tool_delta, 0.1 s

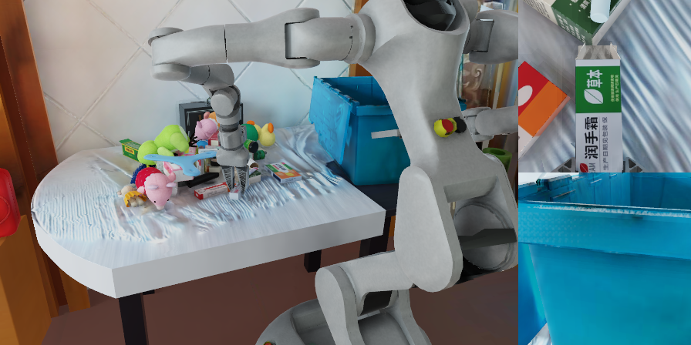R 435 393 1305, -36 34 87, 92 1 39, 119. L -68 578 1263, 8 97 23, 96 -1 -28, 29. Camera 611, 0 38 93, 100 -1 0

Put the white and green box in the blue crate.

L511501457499500500490
